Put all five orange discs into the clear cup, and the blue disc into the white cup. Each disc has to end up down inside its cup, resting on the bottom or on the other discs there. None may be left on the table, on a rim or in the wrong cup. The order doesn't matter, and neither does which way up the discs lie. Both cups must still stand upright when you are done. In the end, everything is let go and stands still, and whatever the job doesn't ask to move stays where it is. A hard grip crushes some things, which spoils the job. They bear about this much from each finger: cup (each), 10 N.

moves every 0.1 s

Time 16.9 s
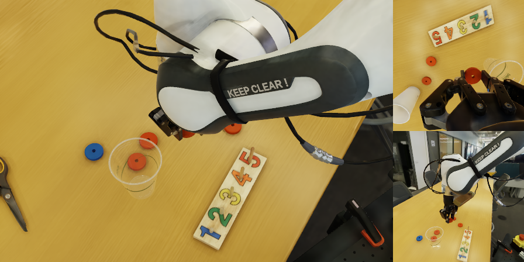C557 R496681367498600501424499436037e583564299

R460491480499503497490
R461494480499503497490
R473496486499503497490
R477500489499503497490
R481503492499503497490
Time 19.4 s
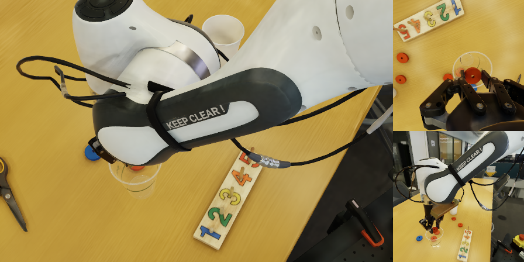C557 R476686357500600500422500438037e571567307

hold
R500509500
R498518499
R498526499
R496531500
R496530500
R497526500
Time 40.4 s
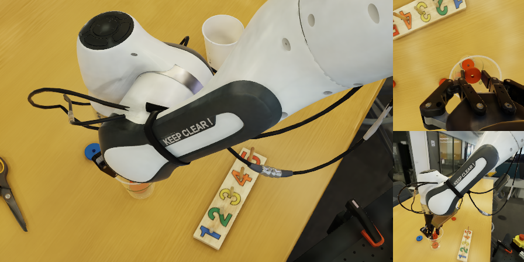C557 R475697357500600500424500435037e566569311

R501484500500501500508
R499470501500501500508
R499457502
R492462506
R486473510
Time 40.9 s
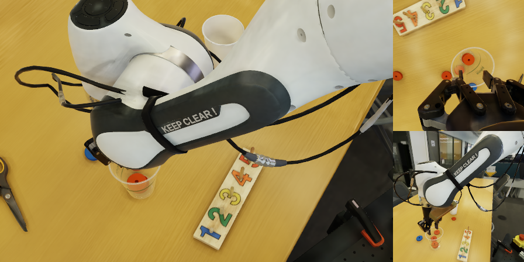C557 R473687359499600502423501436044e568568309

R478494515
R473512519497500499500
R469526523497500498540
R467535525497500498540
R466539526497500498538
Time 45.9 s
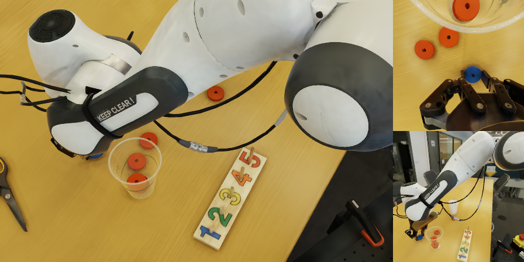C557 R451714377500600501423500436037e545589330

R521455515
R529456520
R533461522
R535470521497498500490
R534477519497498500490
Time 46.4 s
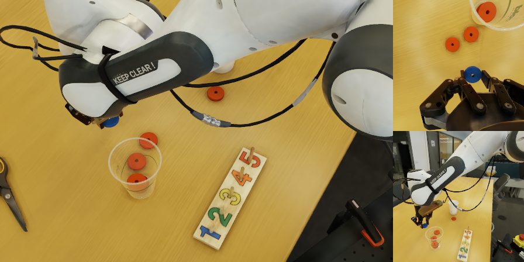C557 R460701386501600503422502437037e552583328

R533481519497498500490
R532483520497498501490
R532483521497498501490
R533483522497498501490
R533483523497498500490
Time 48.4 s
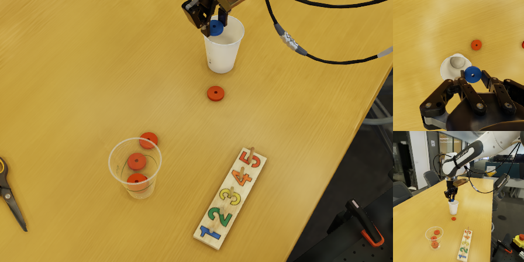C557 R512681428502600502422503438037e572575330

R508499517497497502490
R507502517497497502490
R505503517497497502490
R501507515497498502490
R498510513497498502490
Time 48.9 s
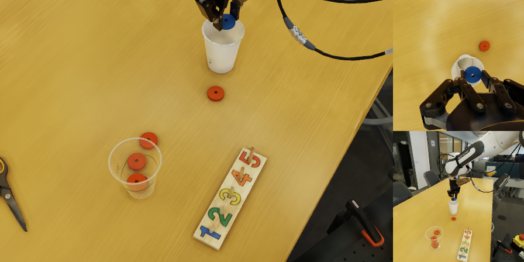C557 R518681431502600502422503437037e573575331

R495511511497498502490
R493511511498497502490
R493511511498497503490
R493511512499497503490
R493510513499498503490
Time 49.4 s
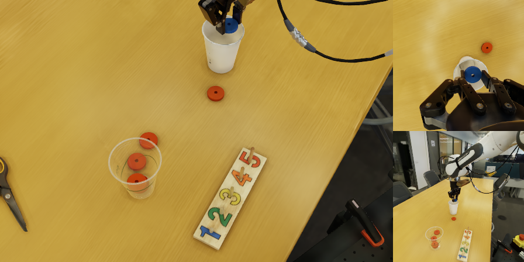C557 R520684432503600500422502437037e573576333

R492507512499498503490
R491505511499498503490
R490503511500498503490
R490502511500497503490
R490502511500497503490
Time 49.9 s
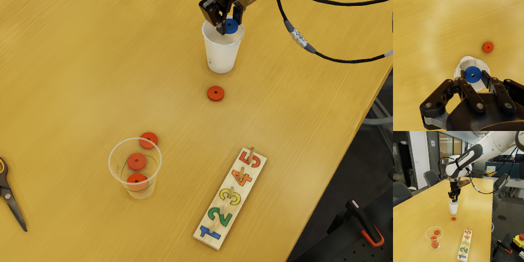C557 R519685433502600500423502437037e572577334

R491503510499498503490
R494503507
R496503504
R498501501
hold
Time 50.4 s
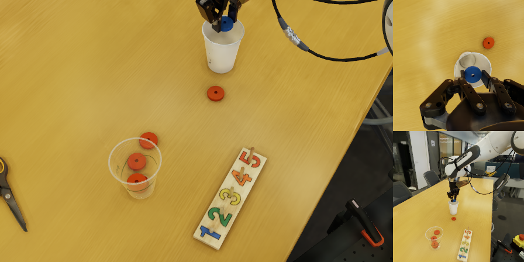C557 R518686435500600500424500436037e571578336

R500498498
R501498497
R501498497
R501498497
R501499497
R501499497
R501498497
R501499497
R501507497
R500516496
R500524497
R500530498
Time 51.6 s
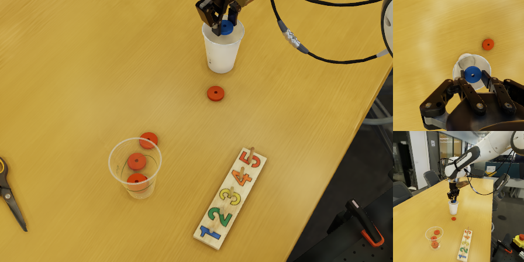C557 R518689434500600499424499435037e571579337

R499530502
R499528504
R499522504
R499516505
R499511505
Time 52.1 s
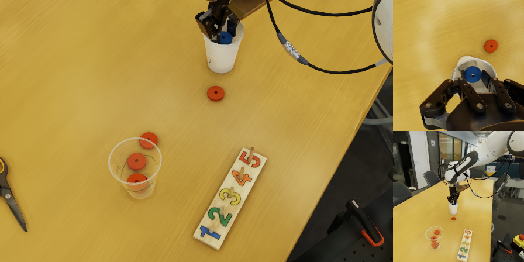C557 R517695434500600498424499435037e570580339

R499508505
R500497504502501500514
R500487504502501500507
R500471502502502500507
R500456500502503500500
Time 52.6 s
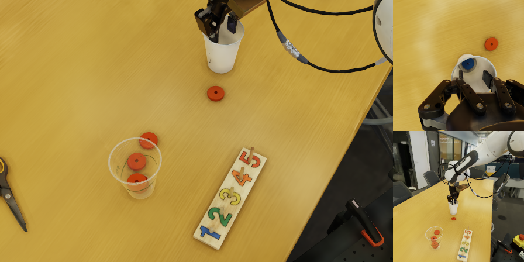C557 R517693435500600499424499435044e570580338

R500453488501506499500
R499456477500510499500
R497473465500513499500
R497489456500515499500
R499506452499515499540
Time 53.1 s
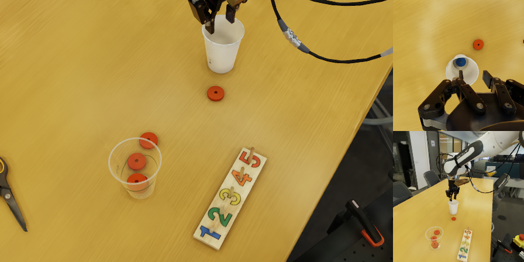C557 R515681429500600500418500442044e572575331

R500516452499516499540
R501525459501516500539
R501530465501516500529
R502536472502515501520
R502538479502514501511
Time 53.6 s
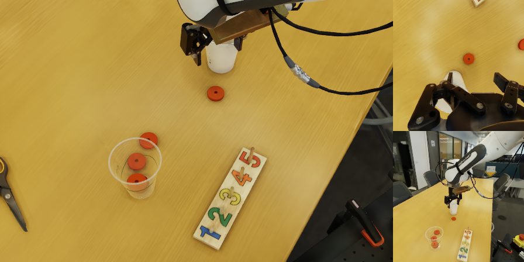C557 R513690415501600498410500457083e573572326

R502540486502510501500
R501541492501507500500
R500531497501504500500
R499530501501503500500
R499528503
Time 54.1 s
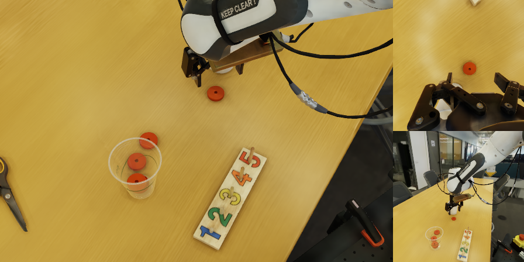C557 R514703411500600498407499464085e571574328

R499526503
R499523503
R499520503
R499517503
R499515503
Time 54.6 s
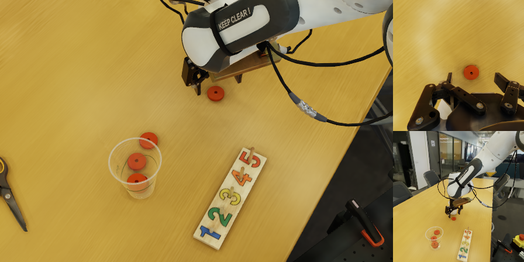C557 R514711411499600498407499465085e569576332

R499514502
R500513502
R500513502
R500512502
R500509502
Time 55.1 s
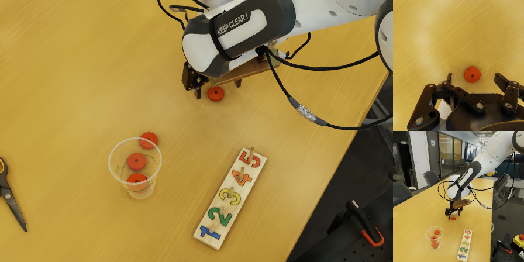C557 R514714411499600498406499465085e568578334

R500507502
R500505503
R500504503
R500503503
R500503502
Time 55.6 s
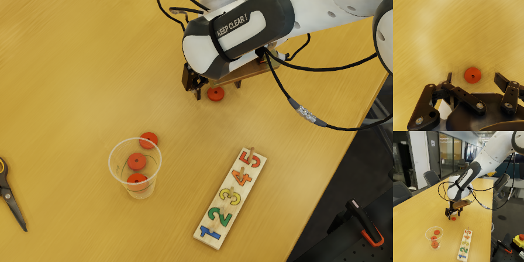C557 R514715411499600499406499465085e568578334

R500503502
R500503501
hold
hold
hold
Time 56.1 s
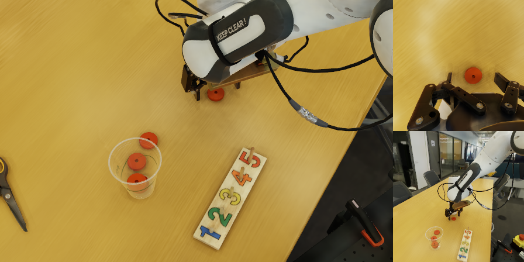C557 R514716412500600500406500466085e567578334

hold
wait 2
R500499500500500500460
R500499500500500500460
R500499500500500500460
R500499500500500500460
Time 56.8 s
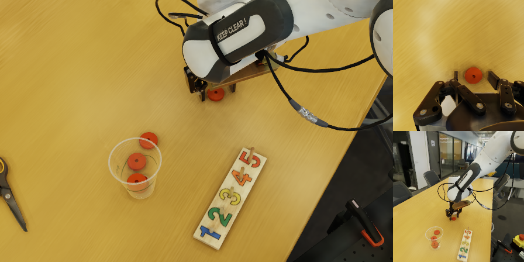C557 R514716412500600500406500466058e567579334

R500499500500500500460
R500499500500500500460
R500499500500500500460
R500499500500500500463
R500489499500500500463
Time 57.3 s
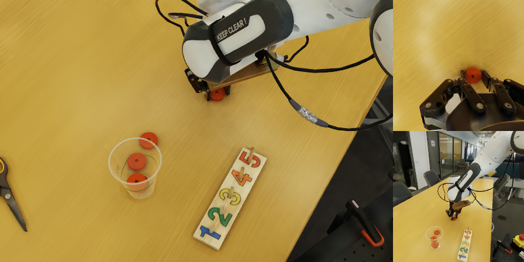C557 R514716412500600500406500466038e568578334

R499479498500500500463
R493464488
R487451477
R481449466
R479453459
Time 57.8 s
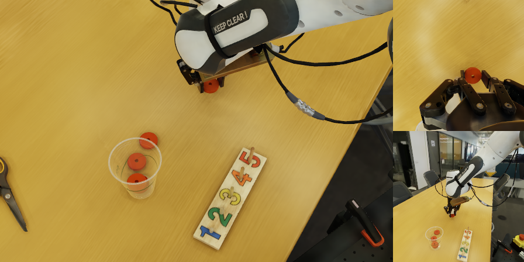C557 R509704409500600501406500466038e569574328

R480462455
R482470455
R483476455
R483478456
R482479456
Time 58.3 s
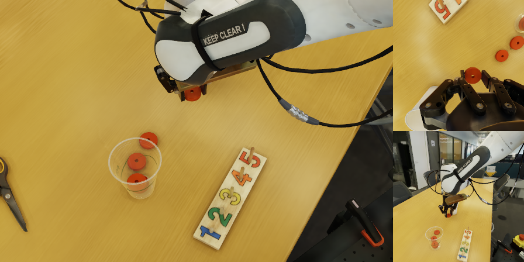C557 R500695397500600502406500465038e571570319

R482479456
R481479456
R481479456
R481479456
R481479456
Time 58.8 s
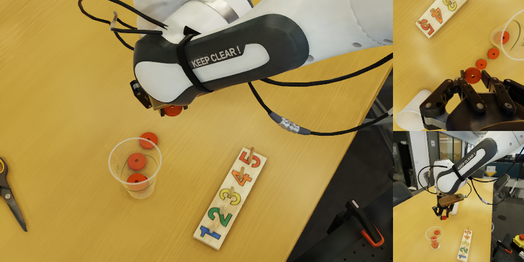C557 R490688382500600502406501465038e572568312

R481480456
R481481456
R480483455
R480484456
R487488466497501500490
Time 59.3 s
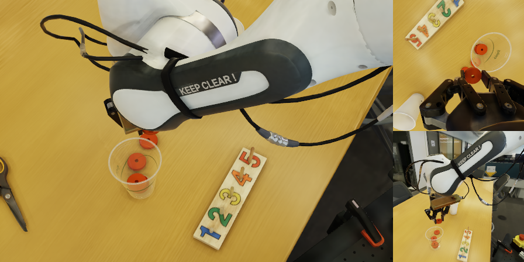C557 R481682368500600503406501465038e573567307

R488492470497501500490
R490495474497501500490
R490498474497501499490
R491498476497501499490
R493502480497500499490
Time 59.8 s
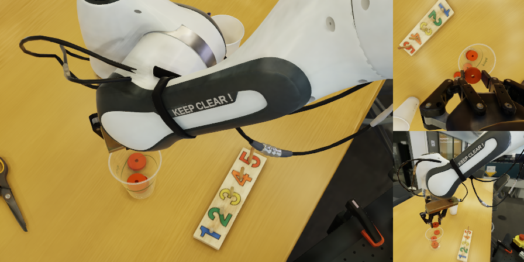C557 R477681361500600503406501465038e573566305

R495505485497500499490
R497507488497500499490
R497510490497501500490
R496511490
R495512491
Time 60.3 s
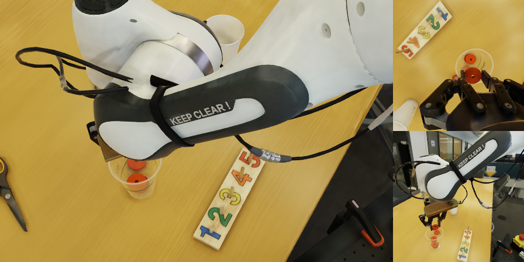C557 R477683358501600502406501465038e572566305

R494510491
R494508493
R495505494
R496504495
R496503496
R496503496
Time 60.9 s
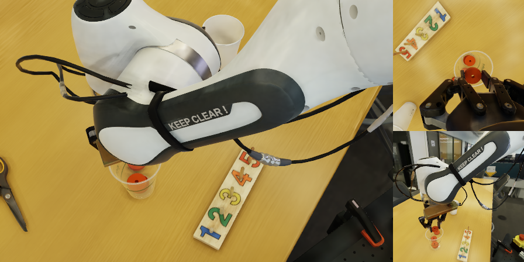C557 R476685357501600501406501466038e572567306

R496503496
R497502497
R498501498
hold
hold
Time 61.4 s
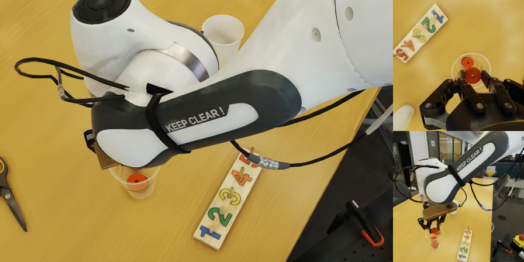C557 R475686356500600500406500466038e571567306

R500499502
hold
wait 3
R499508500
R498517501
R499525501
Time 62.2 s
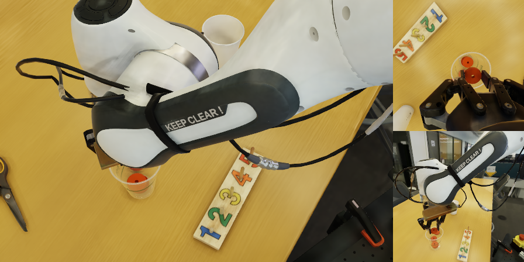C557 R474687356499600500406499466038e570567307

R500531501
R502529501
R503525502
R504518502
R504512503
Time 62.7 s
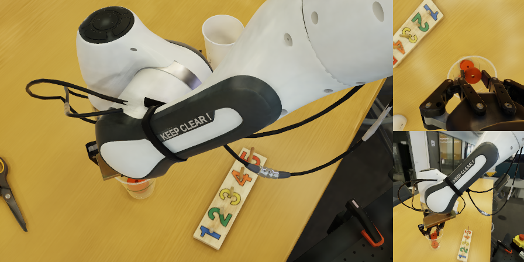C557 R474696356499600498406498466038e567569311

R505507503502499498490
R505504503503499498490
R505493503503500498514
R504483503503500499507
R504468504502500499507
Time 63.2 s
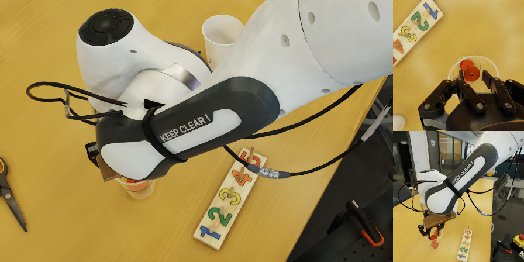C557 R473696356499600498406498466043e567569311

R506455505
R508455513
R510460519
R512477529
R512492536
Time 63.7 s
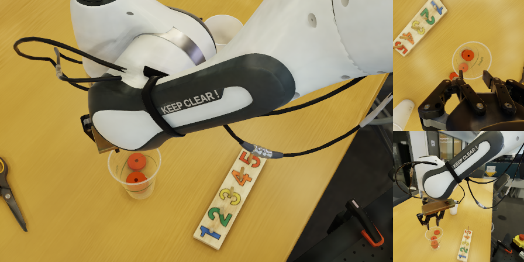C557 R474683363498600501406498467044e570568309

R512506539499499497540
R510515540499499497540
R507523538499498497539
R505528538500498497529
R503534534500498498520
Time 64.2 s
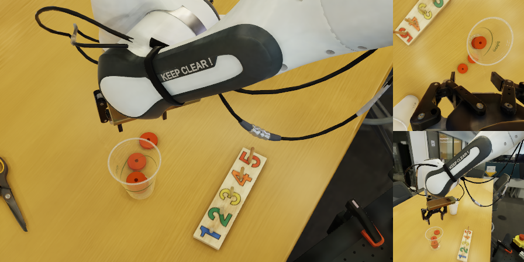C557 R477687374499600499405499468074e568570314

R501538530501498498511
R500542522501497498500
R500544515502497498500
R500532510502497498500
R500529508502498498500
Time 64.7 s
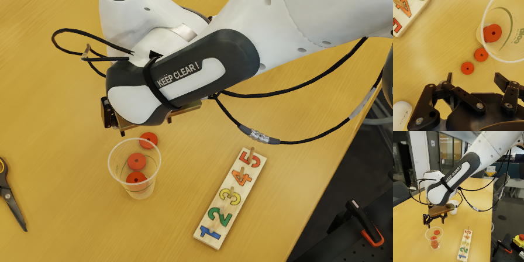C557 R478703381499600498406499467085e562575323

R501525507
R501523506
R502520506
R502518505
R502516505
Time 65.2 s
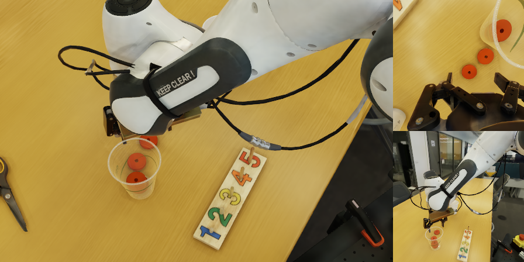C557 R477710381499600498406498466085e559577326

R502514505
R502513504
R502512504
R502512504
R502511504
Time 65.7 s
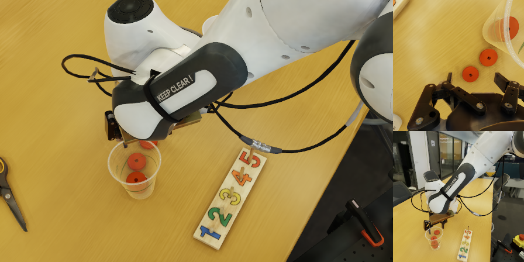C557 R477714381499600498406498466085e558579328

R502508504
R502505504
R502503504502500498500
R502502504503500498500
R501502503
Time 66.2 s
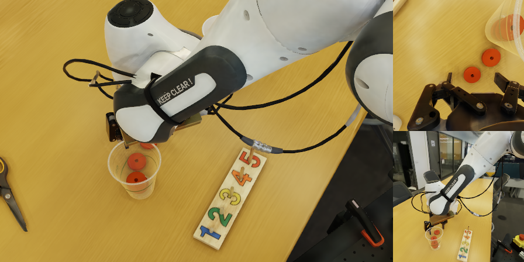C557 R478715382500600499406499466085e557579328

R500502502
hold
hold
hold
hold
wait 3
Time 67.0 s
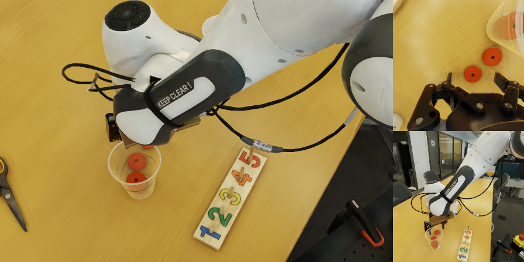C557 R478715382501600500406501466085e557580328

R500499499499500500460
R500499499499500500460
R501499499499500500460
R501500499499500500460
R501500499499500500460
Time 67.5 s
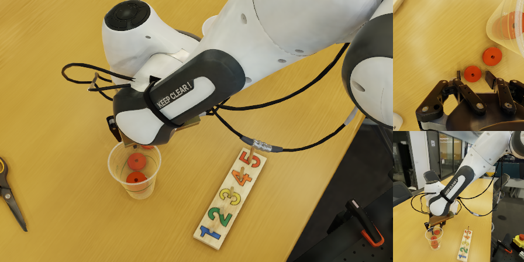C557 R478715382501600500406501466048e557580328

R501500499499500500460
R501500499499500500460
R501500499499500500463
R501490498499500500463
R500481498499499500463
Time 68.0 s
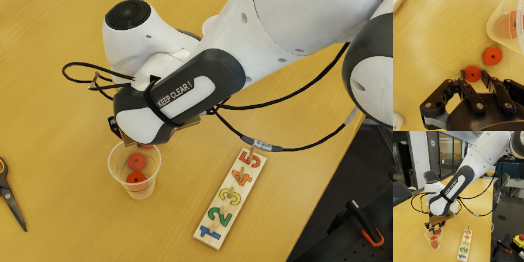C557 R478715383501600500406501466037e557579328

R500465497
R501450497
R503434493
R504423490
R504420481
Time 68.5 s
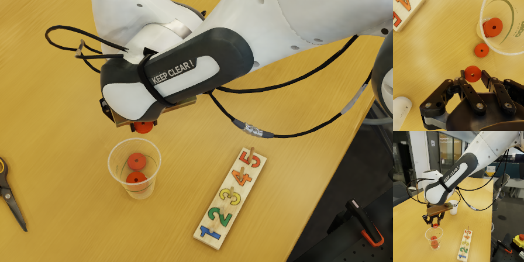C557 R476698383501600500406500466037e561575323

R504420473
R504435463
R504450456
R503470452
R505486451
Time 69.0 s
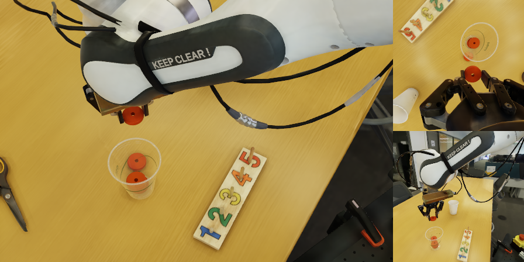C557 R474678371500600499407500464037e569569312

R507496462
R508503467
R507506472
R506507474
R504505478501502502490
